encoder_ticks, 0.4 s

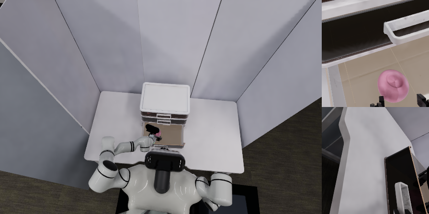R joints -13 126 -142 -59 27 -14 -93, 270 11 61, 66 53 -52, 61 1 79, 12. L joints -41 -109 151 78 -10 -55 -69, 366 69 75, 48 -14 -86, -28 -96 0, 62. Camera -93 18 1453, 46 2 -89, 10 -99 2
1900,3479,436,1374,2356,1891,995,12,1582,803,3767,2933,1932,1421,1258,62

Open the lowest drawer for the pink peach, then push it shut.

1900,3479,436,1374,2356,1891,995,0,1571,833,3752,3013,1909,1358,1259,62
